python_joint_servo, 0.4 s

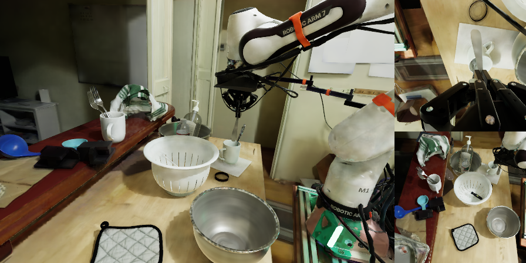R joints -31 -36 20 -148 -7 117 81, 361 -125 274, -3 -31 -95, 100 -5 -1, 8. Camera 218 638 477, 35 -87 -35, -92 -40 6
arm.servo_j([-0.549, -0.624, 0.357, -2.585, -0.121, 2.049, 1.412])
arm.gripper.move(0.008)

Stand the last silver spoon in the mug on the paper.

arm.servo_j([-0.760, -0.356, 0.376, -2.502, -0.403, 2.273, 1.499])
arm.gripper.move(0.000)
